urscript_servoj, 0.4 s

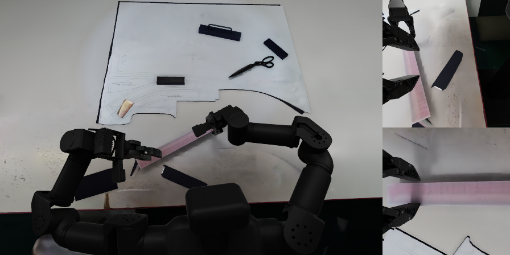R joints -87 -36 97 -112 -2 51 62, 491 -54 57, 21 10 -97, 87 43 23, 52. L joints -25 67 -15 -113 7 -60 -83, 310 200 191, 0 -58 -82, 0 82 -58, 55. Camera 52 52 1141, 37 -1 -93, -4 -100 -1
servoj([-1.5214, -0.6286, 1.6975, -1.9465, -0.0347, 0.8850, 1.0875]) # right
rq_move(133) # right
servoj([-0.4413, 1.1778, -0.2595, -1.9764, 0.1274, -1.0401, -1.4479]) # left
rq_move(125) # left

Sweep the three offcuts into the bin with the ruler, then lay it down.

servoj([-1.4748, -0.9010, 1.6934, -2.0067, 0.1550, 0.2385, 0.8481]) # right
rq_move(230) # right
servoj([-0.4917, 1.1332, -0.3048, -2.0360, 0.1015, -0.9462, -1.4583]) # left
rq_move(140) # left
